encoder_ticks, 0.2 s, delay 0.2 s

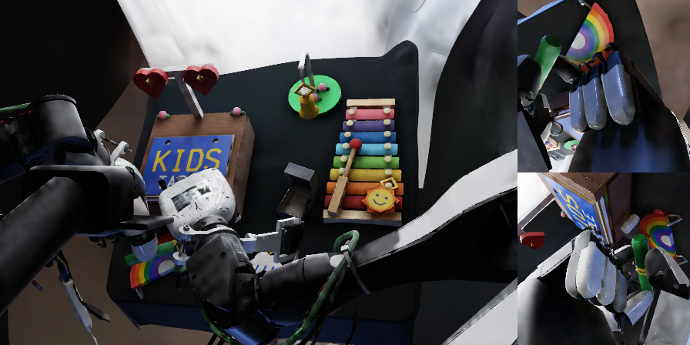R joints -33 -87 32 67 69 -134, 303 91 89, 5 46 -88, -90 -37 -25, 15, tips 14 87 73, 13 47 77, 17 73 10, 36 72 1, 51 71 -11. L joints 6 -55 43 22 87 -18, 273 148 105, -25 -70 -66, 47 51 -72, 14, tips 39 -90 71, 37 -49 73, 22 -73 14, 35 -72 0, 48 -70 -14. Camera -5 -194 724, 53 26 -80, 14 -97 -22
1677,1053,2414,2814,2834,521,15,14,87,73,13,47,77,17,73,10,36,72,1,51,71,-11,2121,1421,2540,2294,3035,1838,14,39,-90,71,37,-49,73,22,-73,14,35,-72,0,48,-70,-14

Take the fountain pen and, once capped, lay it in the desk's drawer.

1664,1082,2418,2771,2774,568,0,14,88,73,13,47,77,17,73,10,36,72,1,51,71,-11,2122,1428,2534,2296,3027,1836,0,39,-91,71,37,-49,73,22,-73,14,35,-72,0,48,-70,-14
